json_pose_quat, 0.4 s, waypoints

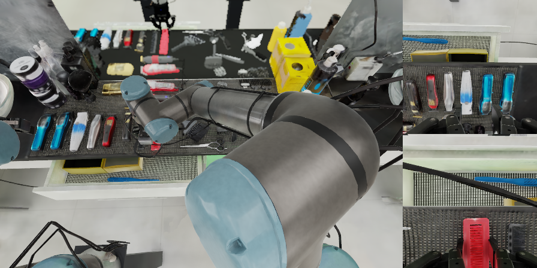R 441 154 19, 0 0 -100, 0 100 0, 36. L 372 490 237, 34 0 -94, 0 100 0, 46. Camera 62 -6 747, 48 -3 -87, -4 -100 1
{"right": {"position": [0.441, 0.154, 0.019], "rotation": [0.000, 0.001, 1.000, 0.000], "gripper": 0.036}, "left": {"position": [0.372, 0.490, 0.237], "rotation": [0.173, 0.000, 0.985, 0.001], "gripper": 0.046}}

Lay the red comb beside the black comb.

{"right": {"position": [0.440, 0.155, 0.017], "rotation": [-0.001, 0.001, 1.000, 0.000], "gripper": 0.000}}
